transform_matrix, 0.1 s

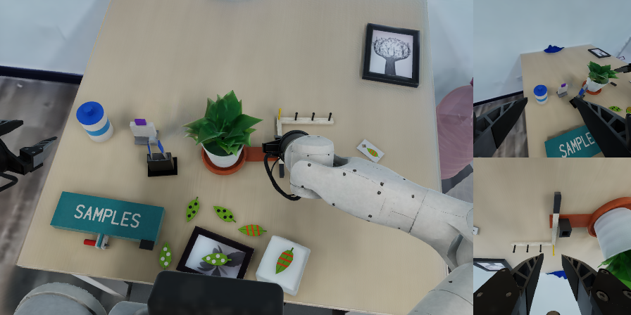R 509 -90 114, 63 11 -77, -13 99 4, 30. L 356 415 285, 77 -29 -57, -34 -94 1, 80. Camera 20 -25 988, 43 6 -90, 13 -99 0
right matrix: -0.765 -0.133 0.630 0.509 -0.078 0.990 0.114 -0.090 -0.640 0.039 -0.768 0.114; gripper: 0.030
left matrix: 0.539 -0.345 0.768 0.356 -0.186 -0.939 -0.291 0.415 0.821 0.014 -0.570 0.285; gripper: 0.080

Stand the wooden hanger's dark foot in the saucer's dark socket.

right matrix: -0.856 -0.126 0.502 0.537 -0.091 0.991 0.095 -0.088 -0.510 0.036 -0.860 0.107
